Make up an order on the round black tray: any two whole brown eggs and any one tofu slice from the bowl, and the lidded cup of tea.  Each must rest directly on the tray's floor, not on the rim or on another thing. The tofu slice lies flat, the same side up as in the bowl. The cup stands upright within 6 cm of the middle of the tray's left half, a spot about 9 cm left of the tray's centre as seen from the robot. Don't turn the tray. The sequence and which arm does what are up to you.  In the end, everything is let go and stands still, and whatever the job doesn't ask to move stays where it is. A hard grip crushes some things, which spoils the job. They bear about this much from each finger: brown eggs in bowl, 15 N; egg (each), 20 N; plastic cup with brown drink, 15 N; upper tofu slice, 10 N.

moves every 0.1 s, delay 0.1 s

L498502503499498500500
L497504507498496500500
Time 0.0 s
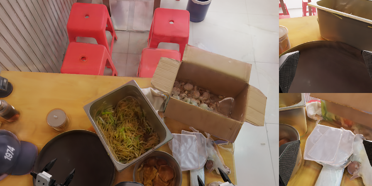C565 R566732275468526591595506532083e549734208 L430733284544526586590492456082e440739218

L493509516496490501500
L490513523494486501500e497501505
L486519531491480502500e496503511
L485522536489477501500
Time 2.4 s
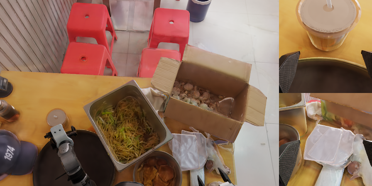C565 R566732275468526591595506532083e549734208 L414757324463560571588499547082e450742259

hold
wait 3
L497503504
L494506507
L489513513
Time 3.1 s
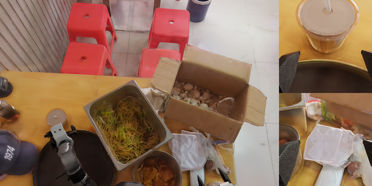C565 R566732275468526591595506532083e549734208 L413757325463560571588499547082e450742260

L485518517
L486518517
L488516514
L491513511
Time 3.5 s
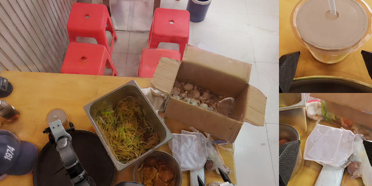C565 R566732275468526591595506532083e549734208 L409762331462560571588500547082e448740262

L493510510
L495509509
L496507508
L497505506
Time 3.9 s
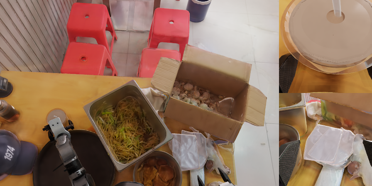C565 R566732275468526591595506532083e549734208 L407765334462560570588501547082e447738264

L498504504
L499502502
hold
L499499501501500499495
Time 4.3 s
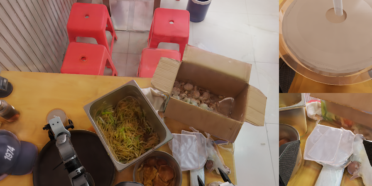C565 R566732275468526591595506532083e549734208 L406767335462560570588501547082e447737265

L499499501501500499495
L499499501501500499492
L500499501501500499492
L500499501500500499492
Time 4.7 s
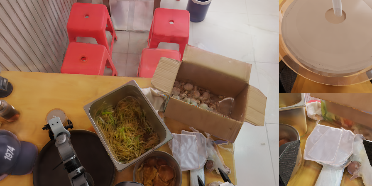C565 R566732275468526591595506532083e549734208 L406767335462560571588500547076e446737265

L500500500500500500493
L500500500500500500495
L500500500500500500495
L501496500500500500506
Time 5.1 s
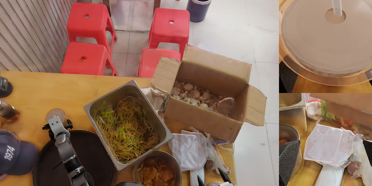C565 R566732275468526591595506532083e549734208 L406766336463560571588500547075e446737265

L501491499
L501484498
L502479497
L504473493
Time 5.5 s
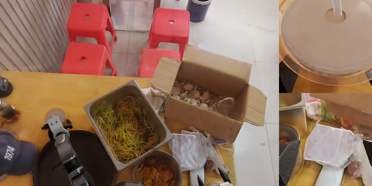C565 R566732275468526591595506532083e549734208 L406764335463561570588499548075e446737265

L506469490
L505473490
L504481491
L502490495
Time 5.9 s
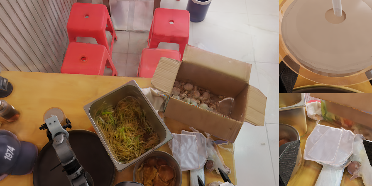C565 R566732275468526591595506532083e549734208 L408755332463560571588498547075e446737266

L501495497
L499498498
L499499499
hold
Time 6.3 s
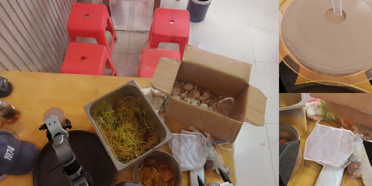C565 R566732275468526591595506532083e549734208 L409753332464560571588498547075e446737266

hold
hold
hold
hold
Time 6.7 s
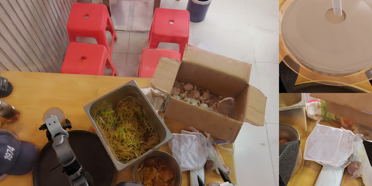C565 R566732275468526591595506532083e549734208 L409753331463560571588499547075e446737265

hold
L502500494500502500500
L503500489500503500500
L508499475500507499500
L513497465501510499500
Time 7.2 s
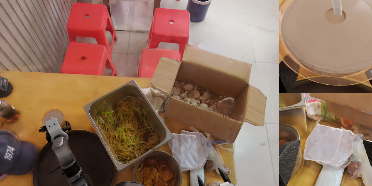C565 R566732275468526591595506532083e549734208 L409754328464560571589500545075e445738262

L514496451501514499500
L516496445502516499500
L508497441502516499500
L502499442503515499500
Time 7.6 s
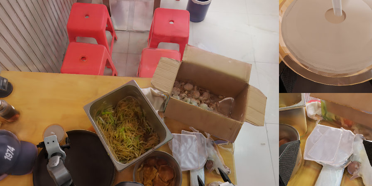C565 R566732275468526591595506532083e549734208 L411755310475562574595501531075e440742245

L494499446504513499500
L491499448505512500500
L492505460504508500500
L492512470503504500500
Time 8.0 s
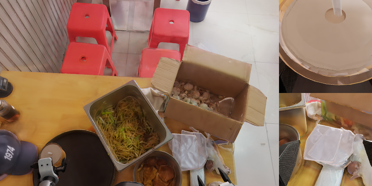C565 R566732275468526591595506532083e549734208 L410757290488562578599499515075e440741224

L494517482
L494520485
L494517489
L495515491
